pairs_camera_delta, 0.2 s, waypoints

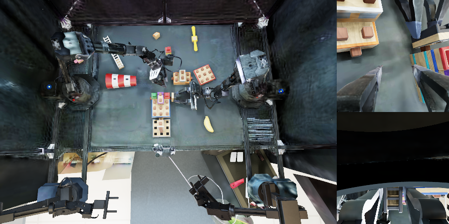R 42 -78 1025, -97 8 22, 2 97 -25, 31. L -15 -157 1027, 52 60 61, -15 77 -62, 39. Camera 1035, 1 -19 -98

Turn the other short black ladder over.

R: position x=-2 y=+1 z=+2 rotation rx=+1.6 ry=+0.0 rz=+0.2 grip=-11 | L: position x=+0 y=+0 z=+0 rotation rx=-0.1 ry=+0.3 rz=+0.3 grip=-1
